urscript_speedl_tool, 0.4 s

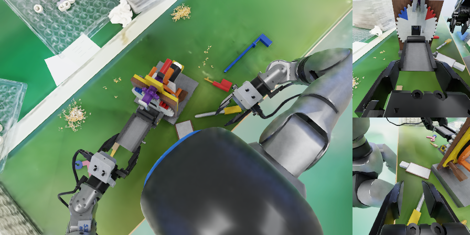R 121 686 132, -69 46 -56, -64 -2 77, 32. L -121 673 64, 50 27 82, 85 -1 -52, 58. Camera 765, 0 98 19, 100 0 0

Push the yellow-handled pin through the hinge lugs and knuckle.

speedl(in_tool([-0.082, -0.007, -0.068, -0.55, -0.05, 0.34]), a=5) # right
rq_move(157) # right
speedl(in_tool([0.000, 0.000, 0.000, 0.00, 0.00, 0.00]), a=5) # left
rq_move(201) # left
